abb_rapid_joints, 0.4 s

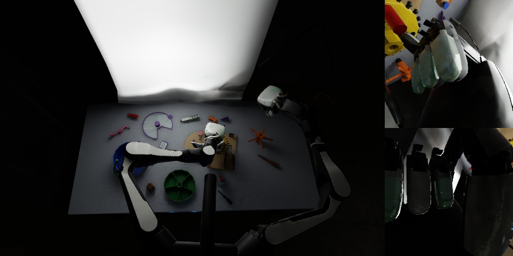R joints 7 -55 88 33 -41 -121, 539 -273 209, -25 34 -91, -82 -57 1, 0, tips 44 82 60, 46 61 67, 19 76 -1, 32 72 -13, 47 73 -29. L joints 20 -93 59 81 62 -32, 415 -62 83, -4 -40 -91, 100 -9 -1, 24, tips 15 -95 66, 20 -48 72, 9 -76 -4, 27 -74 -14, 44 -77 -30. Camera -31 42 1209, 42 2 -91, 5 -100 0
T_ROB_R: MoveAbsJ [7.3,-55.2,88.2,33.4,-41.2,-120.9], vmax, fine, tool0;
T_ROB_R: g_MoveTo 0.0;
T_ROB_R: Set_thumb [43.8,82.0,60.1];
T_ROB_R: Set_index [46.3,61.3,67.1];
T_ROB_R: Set_middle [19.3,75.9,-1.1];
T_ROB_R: Set_ring [32.1,72.2,-12.9];
T_ROB_R: Set_little [46.6,72.7,-28.6];
T_ROB_L: MoveAbsJ [19.6,-93.0,59.2,80.7,62.1,-32.4], vmax, fine, tool0;
T_ROB_L: g_MoveTo 23.7;
T_ROB_L: Set_thumb [14.9,-95.4,65.6];
T_ROB_L: Set_index [19.5,-48.0,71.9];
T_ROB_L: Set_middle [9.0,-75.9,-4.3];
T_ROB_L: Set_ring [27.1,-74.1,-14.2];
T_ROB_L: Set_little [44.4,-77.1,-29.7];

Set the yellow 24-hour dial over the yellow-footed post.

T_ROB_R: Set_thumb [44.1,82.4,60.0];
T_ROB_R: Set_index [46.3,61.7,67.0];
T_ROB_L: MoveAbsJ [20.2,-93.2,59.4,81.3,62.3,-32.9], vmax, fine, tool0;
T_ROB_L: g_MoveTo 7.5;
T_ROB_L: Set_thumb [14.9,-95.5,65.6];
T_ROB_L: Set_index [19.5,-47.9,71.9];
